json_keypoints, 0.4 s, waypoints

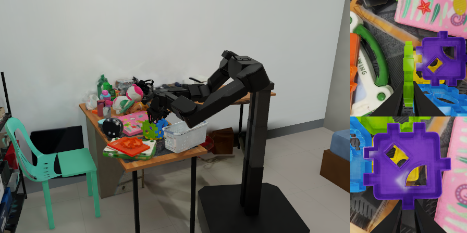R 467 -216 61, 30 36 -89, 76 -65 -1, 17. L 521 -84 122, 32 -26 -91, -64 -77 0, 13. Camera 573 1720 809, -10 -93 -34, -99 11 0
{"right": {"points": [432.0, -258.5, 167.8, 453.6, -203.9, 61.5, 481.4, -227.6, 61.2]}, "left": {"points": [482.0, -52.9, 231.6, 509.9, -97.1, 122.3, 531.2, -71.3, 122.4]}}

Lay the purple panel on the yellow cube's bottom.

{"right": {"points": [431.5, -261.5, 161.7, 457.1, -210.9, 54.9, 479.3, -230.5, 55.0]}, "left": {"points": [482.1, -52.8, 231.6, 512.3, -94.2, 122.3, 529.0, -73.8, 122.4]}}
